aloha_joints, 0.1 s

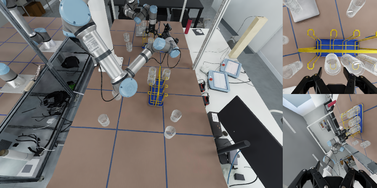R joints 59 -53 99 -145 226 1, 527 -84 489, -27 96 5, -49 -10 -86, 88. L joints -48 -113 -114 -78 -121 -130, 465 299 195, 0 1 -100, 97 -25 0, 79. Camera 403 -1122 1004, -2 57 -82, 100 5 1
[-0.832, -1.972, -1.984, -1.370, -2.119, -2.263, 0.90, 1.030, -0.924, 1.732, -2.536, 3.945, 0.022, 1.00]

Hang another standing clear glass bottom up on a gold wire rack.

[-0.855, -1.988, -2.017, -1.313, -2.133, -2.240, 0.90, 1.030, -0.924, 1.732, -2.536, 3.945, 0.022, 1.00]
